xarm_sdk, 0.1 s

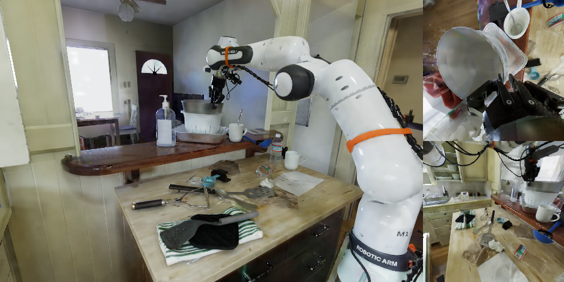R 784 -232 372, 33 -12 -94, -89 29 -35, 24. Camera 16 638 488, 64 -72 -26, -74 -67 3
arm.set_servo_cartesian([783.6, -231.7, 372.1, -159.6, -0.3, -108.4])
arm.set_gripper_position(238)

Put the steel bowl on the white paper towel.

arm.set_servo_cartesian([786.0, -235.1, 371.2, -159.5, -0.2, -108.5])
arm.set_gripper_position(4)
